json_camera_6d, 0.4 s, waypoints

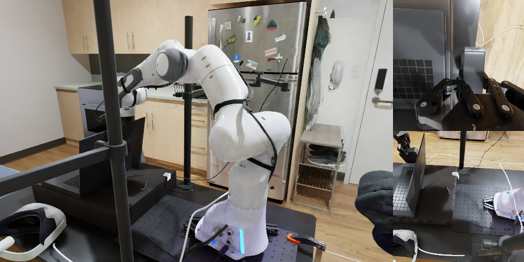R -339 77 1253, 1 96 29, 46 -26 85, 39. Camera 574, 0 -95 -30
{"arm": {"position": [-0.339, 0.077, 1.253], "rotation": [-0.887, -0.126, 0.445, 0.462, -0.263, 0.847], "gripper": 0.039}}

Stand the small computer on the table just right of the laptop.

{"arm": {"position": [-0.338, 0.093, 1.250], "rotation": [-0.889, -0.136, 0.437, 0.457, -0.262, 0.850], "gripper": 0.000}}
